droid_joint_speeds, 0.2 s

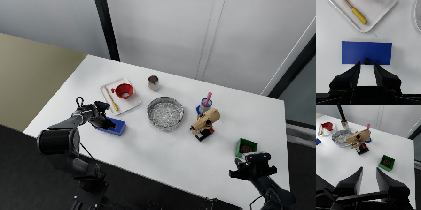R joints -38 49 -29 53 62 -85, 225 -279 210, 70 31 -65, 41 -91 0, 34. L joints 23 84 -36 -13 34 30, 249 369 71, 24 1 -97, 4 -100 0, 35. Camera -109 -50 928, 55 19 -82, 33 -95 -1

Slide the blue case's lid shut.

[0.00, 0.00, 0.00, 0.00, 0.00, 0.00, 0.66, 0.11, -0.70, -0.05, -0.27, 0.55, 0.41, 0.63]
